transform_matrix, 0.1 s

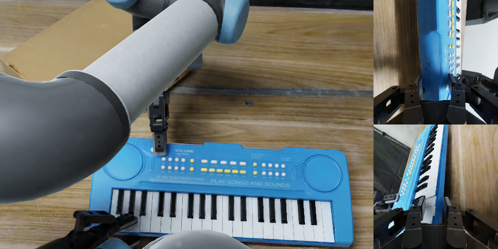R 428 90 47, 63 -67 -38, -56 -7 -82, 30. L 584 48 68, -79 -9 -61, -61 -3 80, 40. Camera 86 -22 794, 60 3 -80, 5 -100 0
right matrix: -0.529 -0.564 0.635 0.428 -0.735 -0.071 -0.675 0.090 0.425 -0.823 -0.377 0.047; gripper: 0.030
left matrix: 0.088 -0.605 -0.791 0.584 -0.996 -0.033 -0.085 0.048 0.026 0.795 -0.606 0.068; gripper: 0.040

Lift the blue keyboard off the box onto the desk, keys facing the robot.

right matrix: -0.531 -0.562 0.633 0.429 -0.732 -0.072 -0.678 0.089 0.426 -0.824 -0.374 0.042; gripper: 0.029
left matrix: 0.083 -0.599 -0.797 0.582 -0.996 -0.033 -0.078 0.050 0.021 0.800 -0.599 0.061; gripper: 0.003
